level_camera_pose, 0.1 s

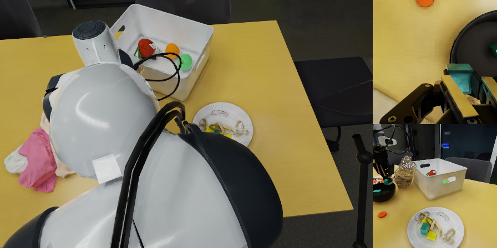R -193 683 415, 2 100 3, -98 3 -20, 32. Camera 820, 0 88 47, 100 0 0
R452671354502600503402503480032

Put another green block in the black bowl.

R434684355500600499402500480000
